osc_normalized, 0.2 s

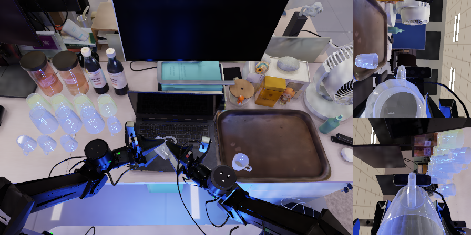R 271 -25 191, 65 76 -1, -1 0 -100, 73. L 289 0 180, 33 -94 -3, 4 -1 100, 46. Camera -4 -29 847, 51 -3 -86, -1 -100 2

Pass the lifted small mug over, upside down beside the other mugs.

[-0.046, -0.051, -0.003, 0.000, 0.000, 0.000, -0.69, -0.028, 0.075, 0.000, 0.000, 0.000, 0.000, 1.00]
